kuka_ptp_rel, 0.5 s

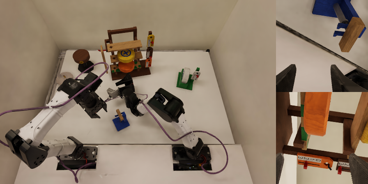R joints 52 132 66 57 35 -90, 432 42 104, 95 29 -13, 10 11 99, 72. L joints -32 70 72 -81 1 -77, 157 164 209, 15 -10 -98, 68 -71 18, 39. Camera -166 -8 964, 50 -1 -86, 0 -100 1

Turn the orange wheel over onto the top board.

R: PTP_REL {A1 -0.73, A2 3.74, A3 4.35, A4 0.17, A5 0.54, A6 -0.01}
R: GRIP(71.7)
L: GRIP(39.7)
